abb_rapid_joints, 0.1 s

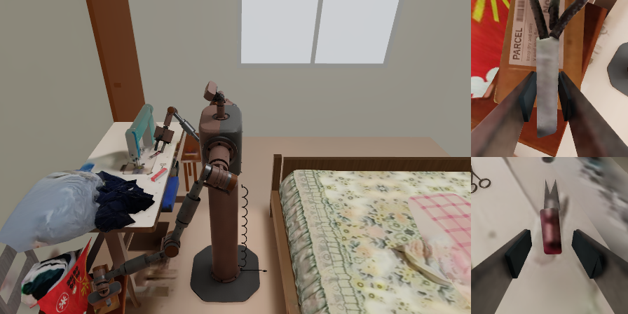R joints 121 -73 -63 -91 41 120 -68, 468 -413 780, 29 50 -81, 87 -50 0, 49. L joints -116 -73 89 -45 -46 65 81, 564 518 487, 27 -41 -87, -83 -56 1, 23. Camera -89 1465 1930, 1 -84 -54, -100 -1 0
T_ROB_R: MoveAbsJ [121.3,-73.2,-62.8,-91.2,40.7,119.7,-68.2], vmax, fine, tool0;
T_ROB_R: g_MoveTo 49.4;
T_ROB_L: MoveAbsJ [-115.9,-72.8,88.6,-44.8,-46.5,65.5,81.2], vmax, fine, tool0;
T_ROB_L: g_MoveTo 23.3;

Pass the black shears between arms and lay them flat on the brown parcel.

T_ROB_R: MoveAbsJ [121.1,-73.3,-62.8,-91.0,40.7,119.5,-68.3], vmax, fine, tool0;
T_ROB_R: g_MoveTo 49.8;
T_ROB_L: MoveAbsJ [-116.6,-72.7,88.8,-43.4,-46.6,65.1,81.7], vmax, fine, tool0;
T_ROB_L: g_MoveTo 0.0;
